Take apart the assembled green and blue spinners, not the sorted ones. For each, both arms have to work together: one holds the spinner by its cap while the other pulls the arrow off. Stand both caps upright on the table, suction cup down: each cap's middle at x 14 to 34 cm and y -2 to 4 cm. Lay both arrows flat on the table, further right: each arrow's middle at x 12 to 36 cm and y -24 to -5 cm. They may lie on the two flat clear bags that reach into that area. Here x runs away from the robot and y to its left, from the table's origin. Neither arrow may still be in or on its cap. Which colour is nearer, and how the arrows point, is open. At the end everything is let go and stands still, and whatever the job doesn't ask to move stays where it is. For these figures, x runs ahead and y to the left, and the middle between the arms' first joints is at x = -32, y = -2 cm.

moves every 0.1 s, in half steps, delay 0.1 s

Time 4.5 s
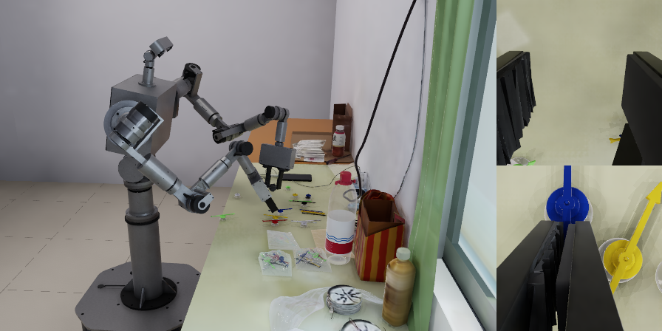C520 R526702681549587509518500402003e449668625 L526692710485596478585501447043e486647767

R494462517500460498500 Le515500524
R487476530500442498500 L501500506
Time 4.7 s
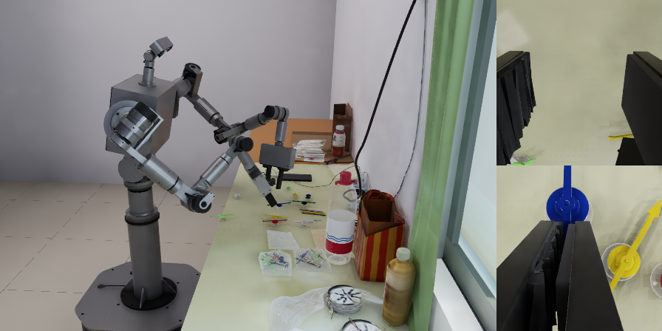C520 R525697683548587515529500404003e451668624 L526692710486596478585501447043e487647768

R483488530500436500500 L493496491
R482496532500434500500 L488496479
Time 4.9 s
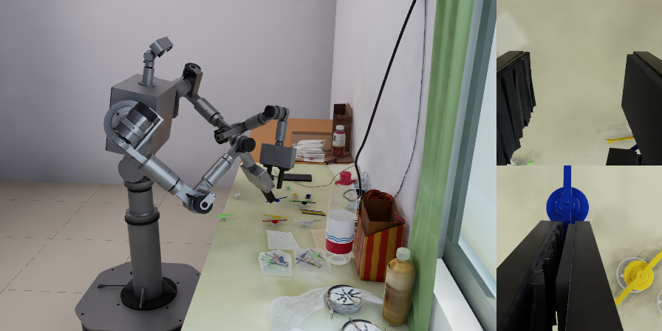C520 R523695687543587526552500414003e453667620 L526692710486597478585500447043e487647769

R482502532500442500500 L478498466e507492505
R482504532500448500500 L471502455e506492501
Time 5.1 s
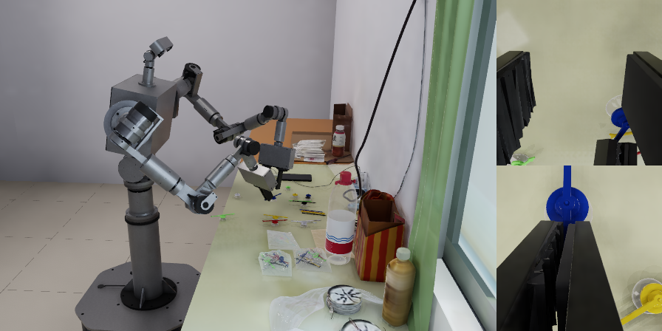C520 R521695691535587536572500430003e455666617 L524691707486596478585501447043e487646768

R487508524500468500500e497498512 L481512474
R490512517500486502500e486506522 L489520489
